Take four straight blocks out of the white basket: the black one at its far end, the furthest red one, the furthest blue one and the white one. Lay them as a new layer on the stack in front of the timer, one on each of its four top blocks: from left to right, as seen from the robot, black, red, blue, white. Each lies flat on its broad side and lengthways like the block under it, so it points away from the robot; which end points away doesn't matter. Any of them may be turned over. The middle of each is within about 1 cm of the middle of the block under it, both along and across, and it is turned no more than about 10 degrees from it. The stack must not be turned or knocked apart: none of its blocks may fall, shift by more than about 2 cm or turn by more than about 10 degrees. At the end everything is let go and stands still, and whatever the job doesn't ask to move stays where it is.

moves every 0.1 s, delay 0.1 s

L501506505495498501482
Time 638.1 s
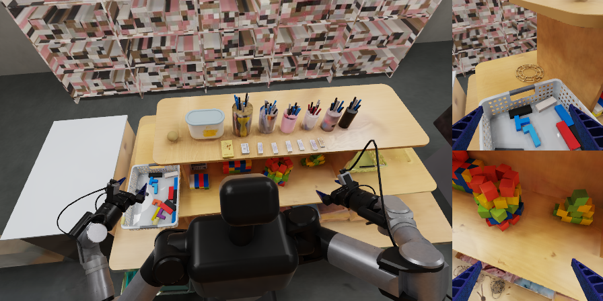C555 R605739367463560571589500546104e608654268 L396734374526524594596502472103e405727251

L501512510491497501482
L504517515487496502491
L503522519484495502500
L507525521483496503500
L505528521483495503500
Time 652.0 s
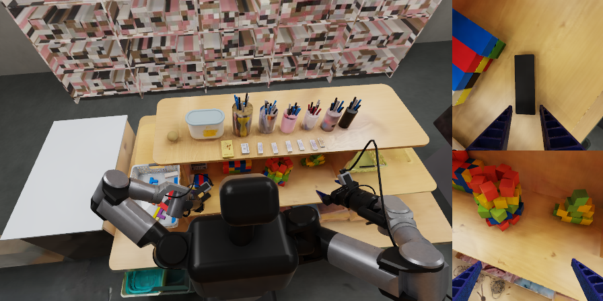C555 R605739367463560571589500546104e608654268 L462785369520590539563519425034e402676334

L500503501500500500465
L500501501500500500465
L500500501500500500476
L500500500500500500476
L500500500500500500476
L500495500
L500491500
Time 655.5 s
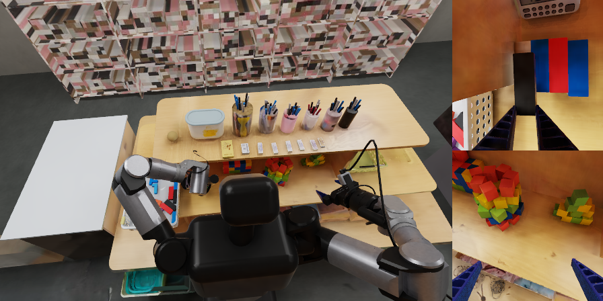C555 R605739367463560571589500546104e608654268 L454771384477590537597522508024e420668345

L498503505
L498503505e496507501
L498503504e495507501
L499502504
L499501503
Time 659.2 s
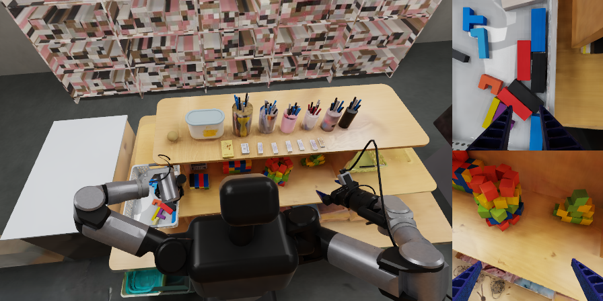C555 R605739367463560571589500546104e608654268 L428765369483593531598516509034e394668316

L482517522504501496500
L486517518503501496500
L489516516503501497500
L491515512502501498500
L494512510502501498500
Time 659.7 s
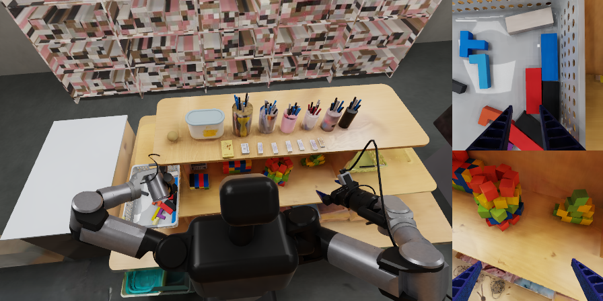C555 R605739367463560571589500546104e608654268 L421774379491592539600508506034e391672313

L495508506
L497508503
L499508503
L500508501
L500507501
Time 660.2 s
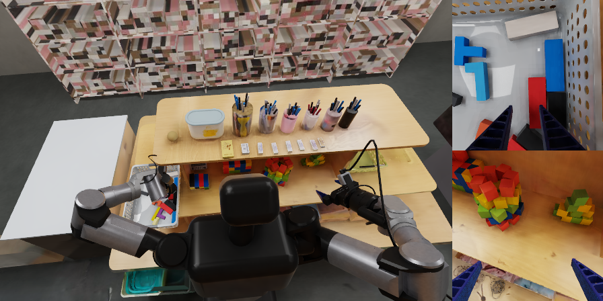C555 R605739367463560571589500546104e608654268 L420778381492591540600506505034e391673315

L500506501
L499505501
L499505501
L499506501
L500504501
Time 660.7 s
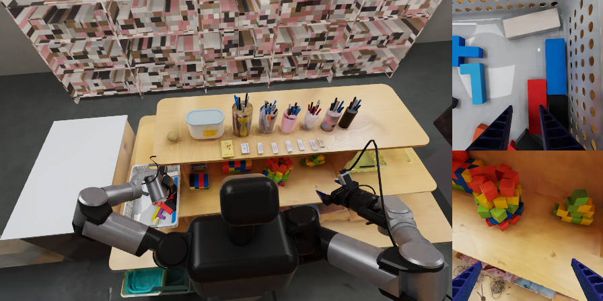C555 R605739367463560571589500546104e608654268 L420781382492591540600506505034e392674317

hold
hold
hold
L499504500
L500507499501499500500
L500507497
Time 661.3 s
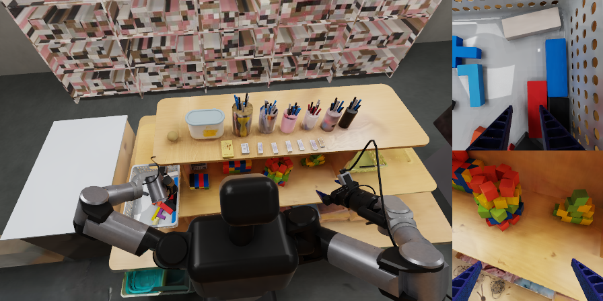C555 R605739367463560571589500546104e608654268 L419782382492591541600507506034e392675318

L501506496
L498504498
L496504498
L493503499499500501500
L490503499499500502500
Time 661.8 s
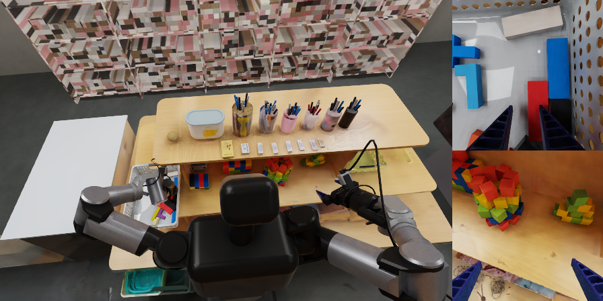C555 R605739367463560571589500546104e608654268 L419783383492590542600506505033e392676318

L488503499499499503500
L488503499498499503500
L487503499498499503500
L487503499499499503500
L487503498
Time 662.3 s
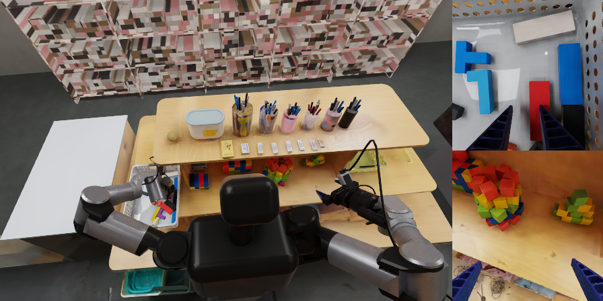C555 R605739367463560571589500546104e608654268 L415783384489590542599510506033e392675318

L487503498499499502500
L491499497
L495494496
L502493492
L508495491
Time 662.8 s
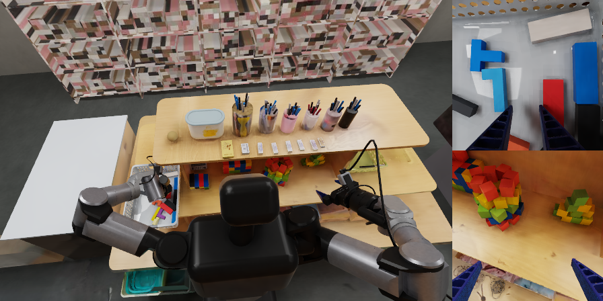C555 R605739367463560571589500546104e608654268 L412782383486590540599512507033e392675316

L509497490
L507496492
L506496494
L505497497
L504499498
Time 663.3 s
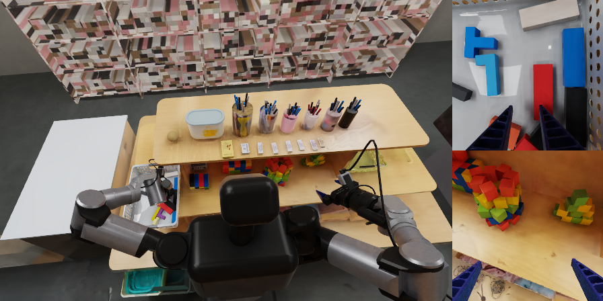C555 R605739367463560571589500546104e608654268 L415781379487591540599512507033e391675314

L503499498
L503500496
L503500496
L504501496
L502500498
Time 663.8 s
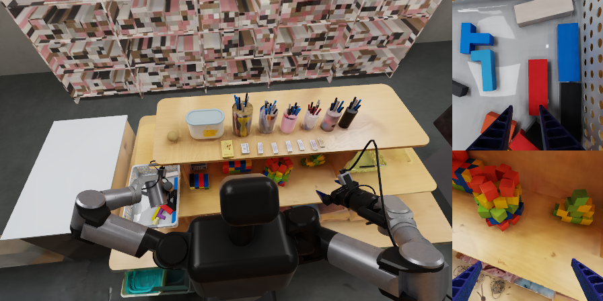C555 R605739367463560571589500546104e608654268 L417781377487590541599512507033e391675314

L501500499
hold
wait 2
L506501499499501497500
L511502499499501493500
L507505501500500495500
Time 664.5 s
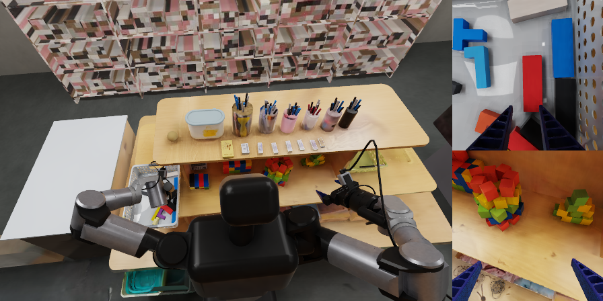C555 R605739367463560571589500546104e608654268 L419782376490591540600508505033e391675314

L502508501
L501508500
L500506499
L500503499500500500466
L500501499500500500466
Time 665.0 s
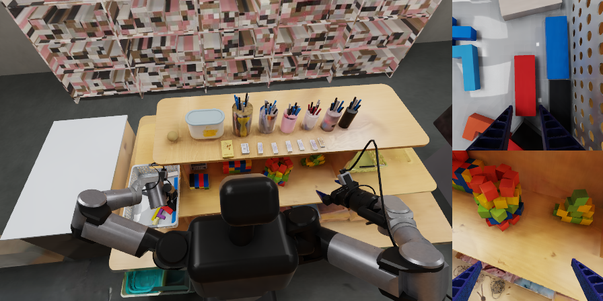C555 R605739367463560571589500546104e608654268 L420784377492591540600506505023e391676315

L500501499500500500477
L500501499500500500477
L500501499500500500477
L500496499
L500492499
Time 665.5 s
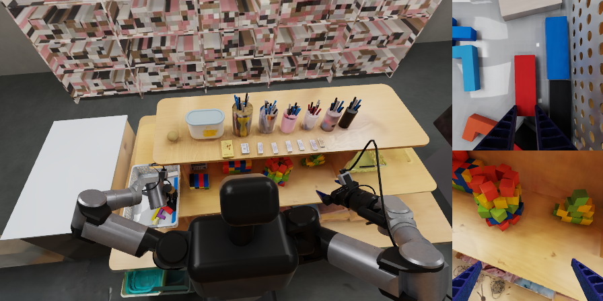C555 R605739367463560571589500546104e608654268 L420784377493591540600506505023e391676315

L500484501
L500479502
L501485504
L501494504
L501498502
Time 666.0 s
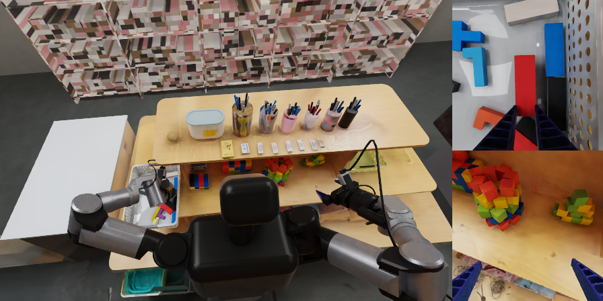C555 R605739367463560571589500546104e608654268 L420778376492591540600506506023e390674311

L500498502
L500498502
L500498502
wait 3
L505490493498498502490
L510480486496497504490
L518472482495497505490
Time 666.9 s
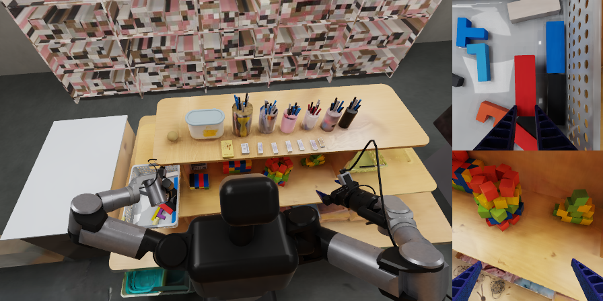C555 R605739367463560571589500546104e608654268 L421775374489592538599508508023e391672312

L521469479495496506490
L526470480495497506490
L528473480495497506490
L531482486497498506490
L533492490499500505490
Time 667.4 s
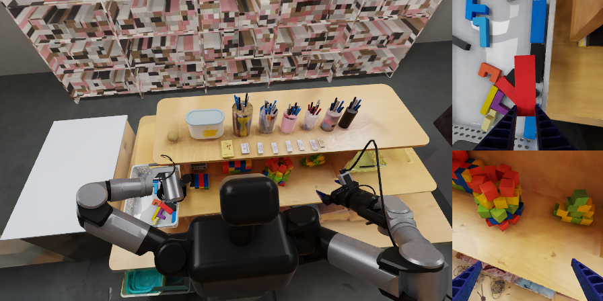C555 R605739367463560571589500546104e608654268 L433761363477594526597520515023e398665320

L534500499501502502490
L534504507502502500490
L520503507
L516504513502502499490
L521507521503502498490
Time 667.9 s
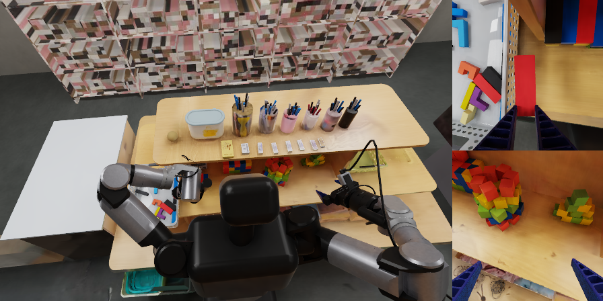C555 R605739367463560571589500546104e608654268 L448761366475592529597522513023e412662335

L520507519502502498490
L516508521502501497490
L517510527502502497490
L515509525502502497490
L511508521
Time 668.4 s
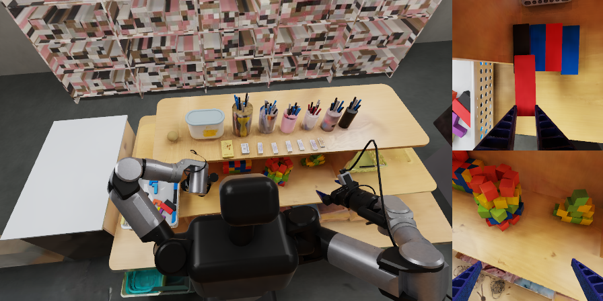C555 R605739367463560571589500546104e608654268 L457765378480592534598517511023e417665341

L507509518501501498490
L505508516
L503507511
L503505508500500499490
L500506505
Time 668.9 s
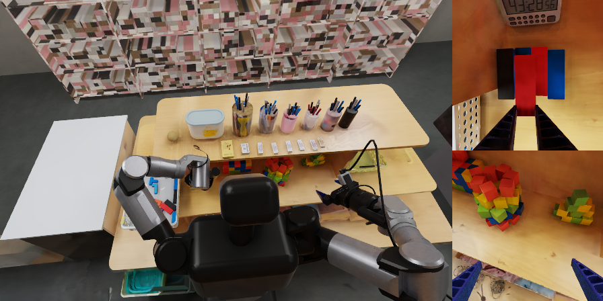C555 R605739367463560571589500546104e608654268 L460768386483592536599514509023e420667345

L497507504
L496507503
L497506503
L498506503
L498506503
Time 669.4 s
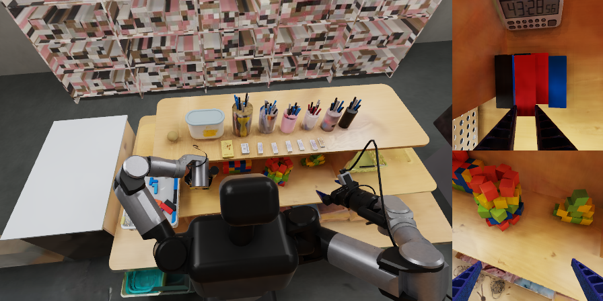C555 R605739367463560571589500546104e608654268 L459770388484592536599514509023e420669345

L497505502
L498504501
L499503500
L499502500
L499502500
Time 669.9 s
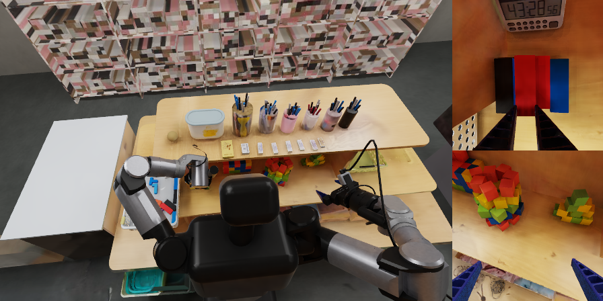C555 R605739367463560571589500546104e608654268 L459772389484592536599514509023e420670346

L499502500
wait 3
L498502500
L497503500
L497503500
L499503500
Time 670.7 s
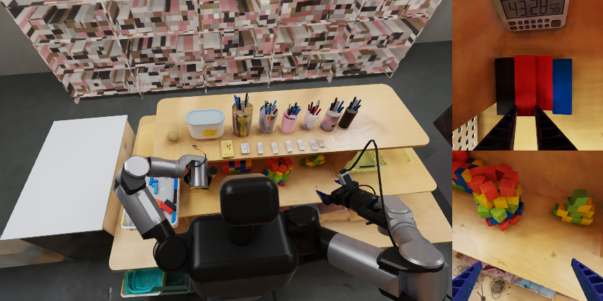C555 R605739367463560571589500546104e608654268 L458773389484592536599514509023e419670346

L499502500500500500514
L499500500500500500511
L500500500500500500508
hold
hold
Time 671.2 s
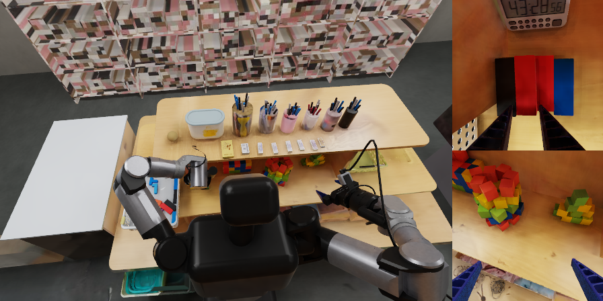C555 R605739367463560571589500546104e608654268 L457774389484592536599514509033e419670346

hold
L501495496
L502490493
L499487482499505499500
L495486472497509497500
L491488468496511496500
